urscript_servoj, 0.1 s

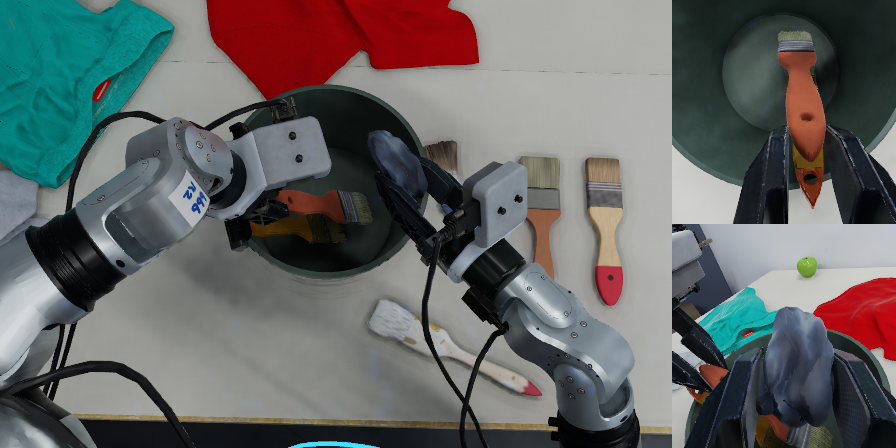R joints -36 -28 -3 -31 68 56 -8, 345 -39 197, 73 68 -10, 63 -72 -30, 34. L joints -102 57 -69 3 -52 67 -47, 329 69 151, 16 -40 -90, -94 -33 -2, 20. Camera 92 17 842, 30 0 -95, 5 -100 2
servoj([-0.6366, -0.4891, -0.0591, -0.5358, 1.1921, 0.9806, -0.1355]) # right
rq_move(148) # right
servoj([-1.7850, 0.9937, -1.1995, 0.0442, -0.9115, 1.1685, -0.8231]) # left
rq_move(191) # left

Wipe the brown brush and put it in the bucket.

servoj([-0.6419, -0.4922, -0.0661, -0.5421, 1.2022, 0.9851, -0.1469]) # right
rq_move(255) # right
servoj([-1.8136, 0.9229, -1.2354, 0.1100, -0.9046, 1.2374, -0.8245]) # left
rq_move(255) # left
